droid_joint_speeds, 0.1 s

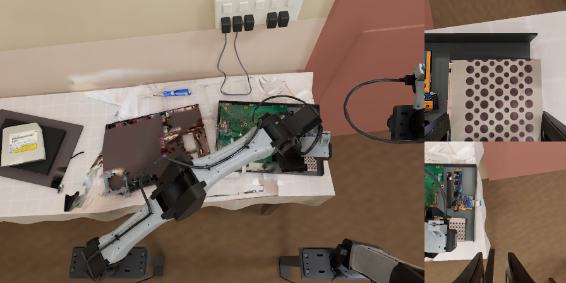R joints -13 78 98 -85 -5 -10, 274 -356 307, 45 -1 -89, -2 -100 0, 19. L joints -58 152 141 -56 17 32, 279 -221 46, -5 -48 -88, -100 6 2, 65. Camera 12 7 889, 36 3 -93, 0 -100 -3

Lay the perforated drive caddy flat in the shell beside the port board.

[0.00, 0.00, 0.00, 0.00, 0.00, 0.00, 0.81, 0.00, 0.03, 0.07, -0.05, 0.00, 0.00, 0.75]
